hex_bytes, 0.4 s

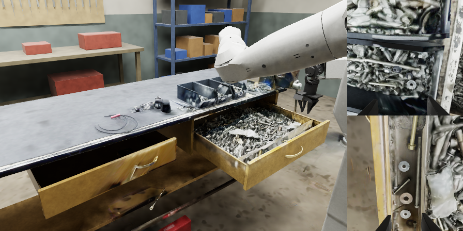R 662 492 1197, -1 100 0, -58 0 82, 27. L 261 339 1309, 1 95 31, 62 23 -75, 44. Camera 479, 0 40 92, 100 0 0

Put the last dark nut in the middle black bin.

800800800800800800B468057F77FE7F97F77F9813
